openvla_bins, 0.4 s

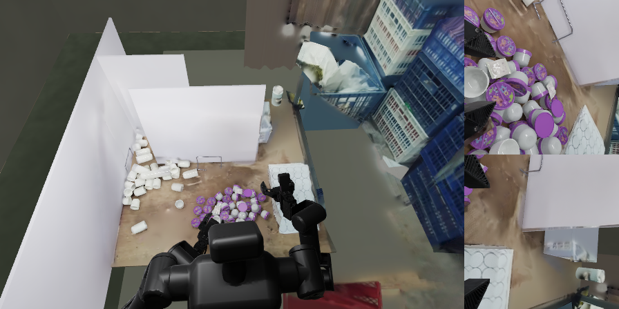R 211 126 1329, -15 -38 91, 98 -16 10, 108. L -79 323 1342, 28 -35 89, 86 50 -8, 60. Camera 1417, 0 -53 -85

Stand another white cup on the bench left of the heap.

128 128 128 128 128 128 255 129 129 129 128 128 128 142
